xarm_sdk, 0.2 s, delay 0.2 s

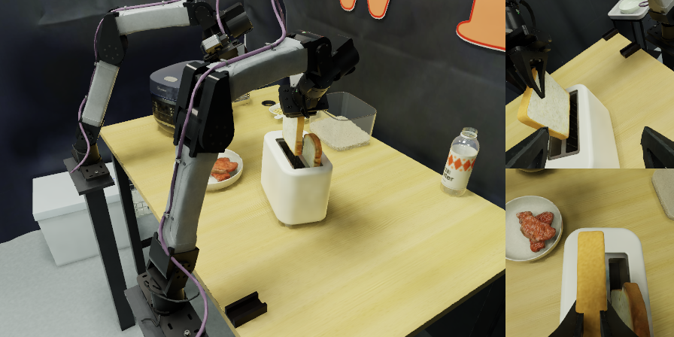R 409 -156 276, 21 66 -72, 95 -31 -1, 8. L 336 -6 323, -18 -89 -41, -83 37 -42, 65. Camera -150 -873 697, 44 72 -54, 85 -53 0
right.set_servo_cartesian([408.6, -156.4, 276.1, -179.3, -44.2, 71.2])
right.set_gripper_position(75)
left.set_servo_cartesian([335.7, -6.5, 323.4, -134.4, -53.7, -153.3])
left.set_gripper_position(618)

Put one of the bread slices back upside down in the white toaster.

right.set_servo_cartesian([410.2, -158.1, 256.5, -179.8, -44.4, 71.6])
right.set_gripper_position(37)
left.set_servo_cartesian([335.7, -6.5, 323.4, -134.3, -53.6, -153.4])
left.set_gripper_position(624)
